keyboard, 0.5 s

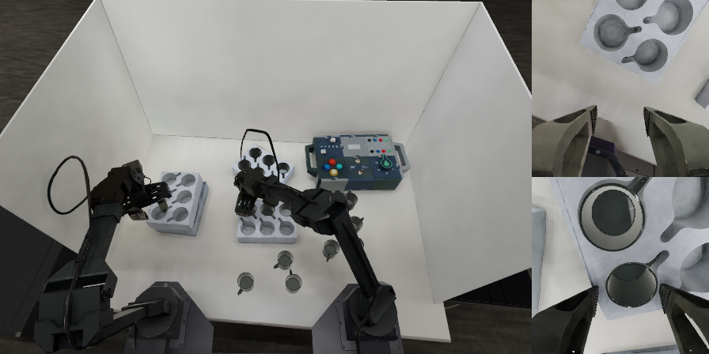R -83 959 469, -2 100 -1, -28 -2 -96, 58. L -348 788 365, 1 100 1, 92 -1 40, 46. Camera 1030, -2 85 53, 100 2 0

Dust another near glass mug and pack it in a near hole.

R> d2 r12 s3 z10
